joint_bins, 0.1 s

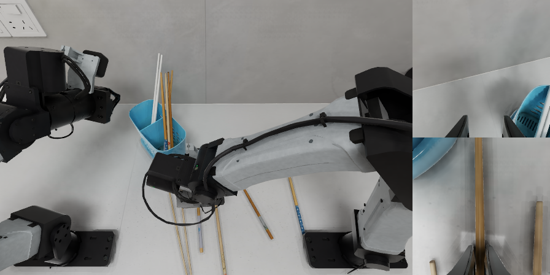R joints 76 109 62 -33 14 70, 128 29 15, 28 12 -95, 10 -99 -9, 11. L joints -16 52 35 -19 -1 0, 297 230 186, 79 -20 -58, -26 -97 -1, 28. Camera -81 1 572, 56 1 -83, 1 -100 -1

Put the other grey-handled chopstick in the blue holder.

128 127 127 129 128 128 6 128 128 128 128 128 128 73
